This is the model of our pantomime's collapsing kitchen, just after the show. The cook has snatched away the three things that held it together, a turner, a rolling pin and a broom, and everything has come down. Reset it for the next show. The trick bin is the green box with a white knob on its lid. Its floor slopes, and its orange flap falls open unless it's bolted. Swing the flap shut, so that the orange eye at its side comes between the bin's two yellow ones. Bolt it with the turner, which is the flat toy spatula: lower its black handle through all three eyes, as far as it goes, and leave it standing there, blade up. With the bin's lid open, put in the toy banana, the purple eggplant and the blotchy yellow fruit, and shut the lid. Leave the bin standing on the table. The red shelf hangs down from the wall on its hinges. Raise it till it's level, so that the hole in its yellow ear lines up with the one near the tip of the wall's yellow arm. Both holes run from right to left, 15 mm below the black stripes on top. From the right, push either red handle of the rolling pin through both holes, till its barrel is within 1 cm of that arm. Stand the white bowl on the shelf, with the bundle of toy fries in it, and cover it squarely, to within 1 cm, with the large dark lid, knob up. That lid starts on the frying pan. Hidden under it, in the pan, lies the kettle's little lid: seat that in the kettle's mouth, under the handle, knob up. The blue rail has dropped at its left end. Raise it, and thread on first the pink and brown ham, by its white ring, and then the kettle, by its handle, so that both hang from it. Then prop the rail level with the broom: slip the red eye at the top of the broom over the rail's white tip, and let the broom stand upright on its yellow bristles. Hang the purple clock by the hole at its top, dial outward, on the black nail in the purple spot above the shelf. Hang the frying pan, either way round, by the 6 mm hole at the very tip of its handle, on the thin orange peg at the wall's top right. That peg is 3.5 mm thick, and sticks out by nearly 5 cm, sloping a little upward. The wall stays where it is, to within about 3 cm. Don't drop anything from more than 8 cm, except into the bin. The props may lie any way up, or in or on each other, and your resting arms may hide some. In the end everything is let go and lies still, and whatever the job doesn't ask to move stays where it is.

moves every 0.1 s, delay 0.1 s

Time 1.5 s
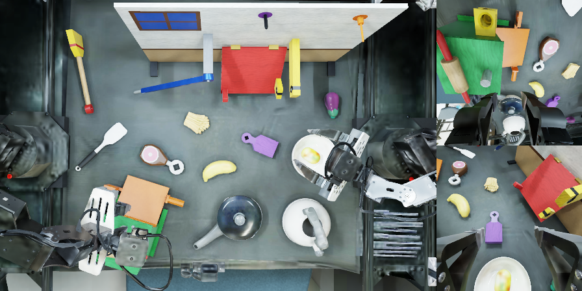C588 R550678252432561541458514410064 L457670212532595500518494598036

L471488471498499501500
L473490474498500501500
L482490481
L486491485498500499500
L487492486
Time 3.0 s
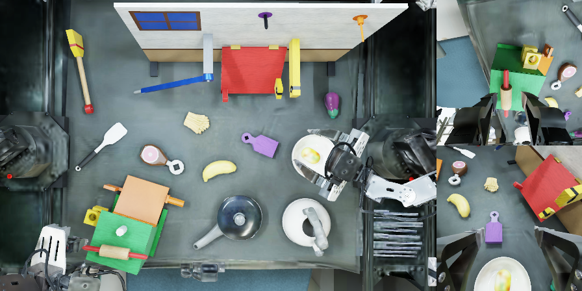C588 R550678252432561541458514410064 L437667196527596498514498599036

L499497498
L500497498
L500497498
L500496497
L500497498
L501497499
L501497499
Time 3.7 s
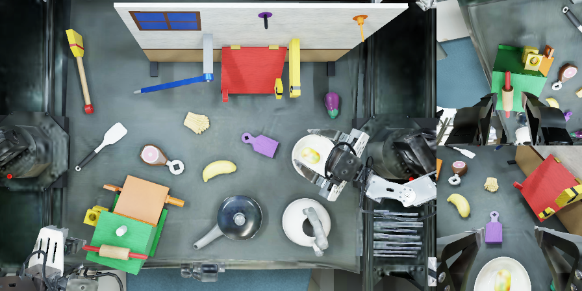C588 R550678252432561541458514410064 L437667196527596498515498599036

L501498499
L501498499
L501498499
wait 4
L501510499
L502518498
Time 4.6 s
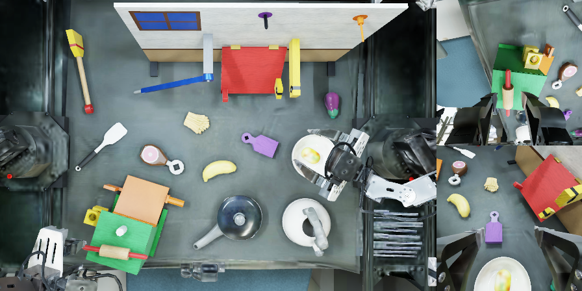C588 R550678252432561541458514410064 L437666195528596497515499599036

L502524499
L500521502
L500520503502501502500
L499519503
L499519504
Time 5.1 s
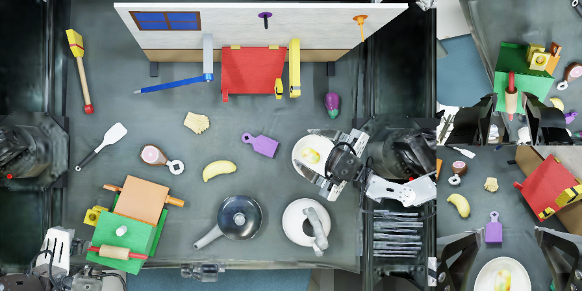C588 R550678252432561541458514410064 L438672194529596495516500599036

L499518504
L500518504
L500518504
L500518504
L499515505
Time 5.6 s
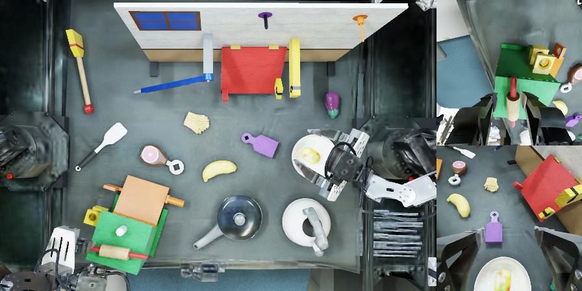C588 R550678252432561541458514410064 L438675193528596495517500599036

L499512506
L499510506
L499509506
L499509506
L499508506
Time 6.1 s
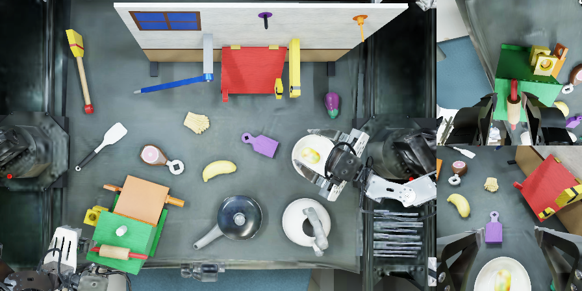C588 R550678252432561541458514410064 L438677193528596495517500599036

L499506505
L500504503
L500502502
hold
L500500500500500500464
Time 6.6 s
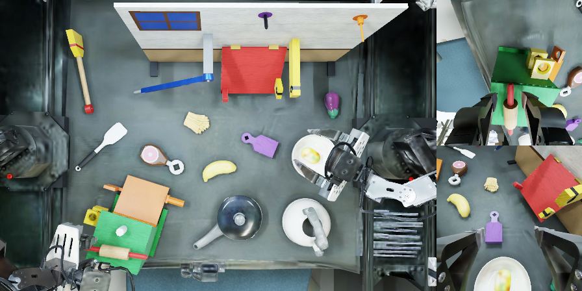C588 R550678252432561541458514410064 L438679195527596497516499599036

L500500499499500500464
L500500499499500500478
L499500500500500500491
L499500501500500501491
L499500500500500500491
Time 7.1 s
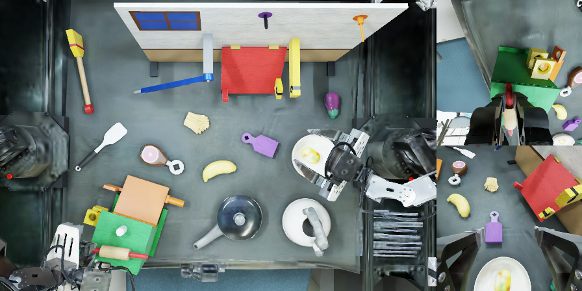C588 R550678252432561541458514410064 L438679195527596496516499599009

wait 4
R493493494502500497500 L500485500
R487487488505499495500 L499470500
R483482485505499495500 L501461498
R481481484504499495482 L511460500495499501491
R480480484504499495482 L520461504492497503491
R481480484504500496489 L526463509490494504491
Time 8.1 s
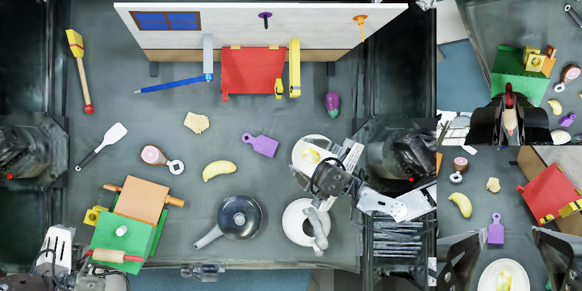C588 R546674248437564545461524411053 L439669196524597497515500599009

R480479483505499495500 L530470513488493505491
R479479483505499495500 L533476514486492505491
R479480484504499496500 L534481514486492505491
R478481484504499496500 L535485515486492506491
R476480483504498495500 L536486516485493506491
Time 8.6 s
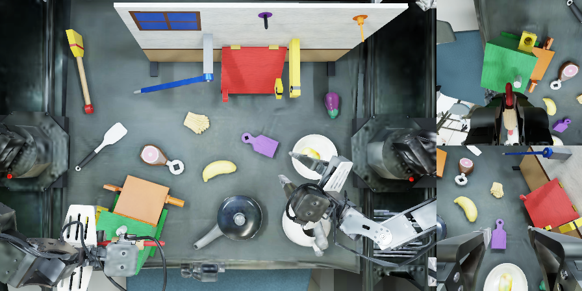C588 R538668242443565550466536413047 L451660204516597483503517599009

R478482485503498496500 L534487515486493505491
R477481485503498496500 L535487516485493504491
R475480485504498496500 L536488516484494504491
R477481487504499497500 L533488516486494503491
R476481487503499497500 L534488518485493502491
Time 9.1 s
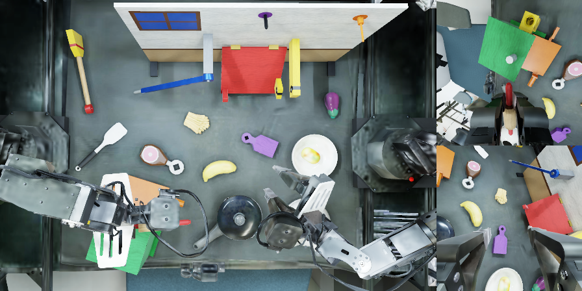C588 R529661235448566553474547416047 L466658214509593463489538592009

R474481487504498497500 L535488518483494502491
R476483489503499498500 L532489516485495501491
R475482490503498498500 L533489517484495501491
R475481490503498498500 L533488514484496500491
R476482492503498498500 L531488513485496500491
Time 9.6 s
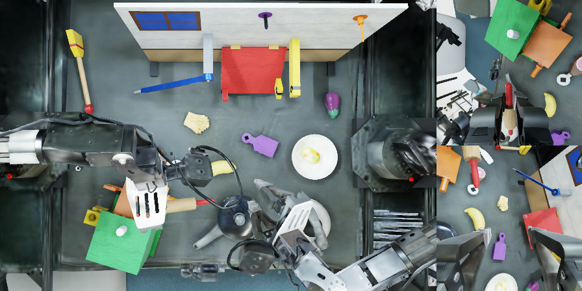C588 R520658229450566556481555418047 L477656221508584446480554582009

R484485496 L522489509490497498491
R486486498500500501500 L519489506491498497491
R486486498500500501500 L518489505491499497491
R486486498501500500500 L518489506492498497491
R488487499 L516489507493498498491
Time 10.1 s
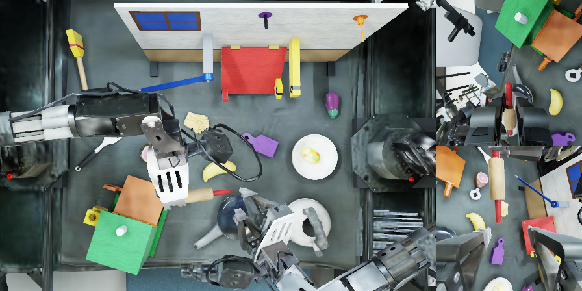C588 R513655226452566558487560421047 L485655226510575435474565571009

R490487500500500502500 L514489505494499497491
R491487501 L512490503494500497491
R491487501499500502500 L512490503495499497491
R491487501500500501500 L512489504495499497491
R491487501 L512489504495499496491
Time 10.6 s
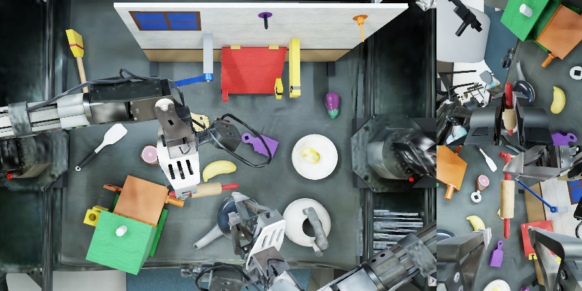C588 R510654225452565559489562422047 L489655228510571430472569566009

R494488502 L509490503496499496491
R496489503499501503500 L506490501498500496491
R497489503498501503500 L505490500499501496491
R497489503498501503500 L505490499499501496491
R498489503498501503500 L504490499499501496491
